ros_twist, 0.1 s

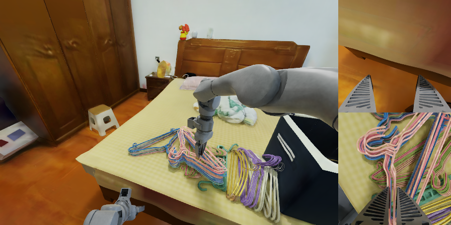R 586 -145 161, -3 0 -100, 67 -74 -2, 17. L 433 229 -100, 50 -1 -86, -1 -100 0, 119. Base. Camera 42 26 748, 86 0 -50, 1 -100 1

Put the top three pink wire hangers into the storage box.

right_twist: {linear: {x: -0.007, y: -0.001, z: -0.019}, angular: {x: 0.00, y: 0.00, z: 0.00}}
right_gripper: {position: 0.018}
left_twist: {linear: {x: 0.000, y: 0.000, z: 0.000}, angular: {x: 0.00, y: 0.00, z: 0.00}}
left_gripper: {position: 0.119}
cmd_vel: {linear: {x: 0.000, y: 0.000}, angular: {z: 0.00}}
